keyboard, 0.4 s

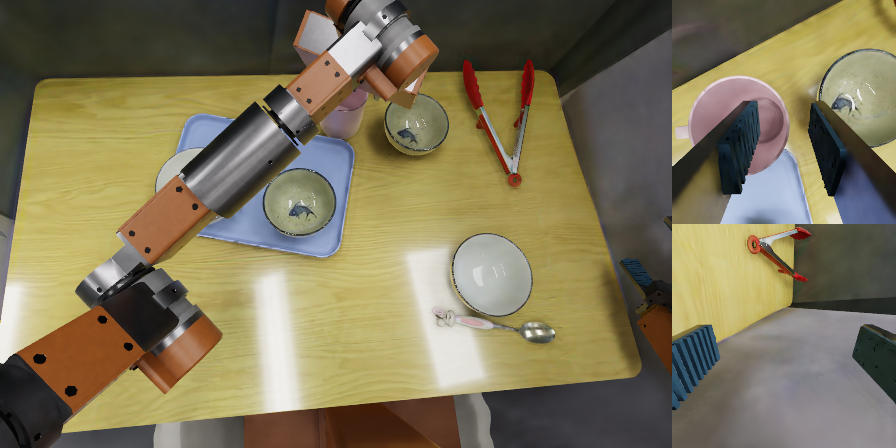R 484 490 133, -7 39 92, -3 -92 39, 88. L 85 503 390, 19 90 40, 91 -1 -41, 32. Camera 629, 7 95 31, 100 -7 0

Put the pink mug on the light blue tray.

L> d2 f13 w2
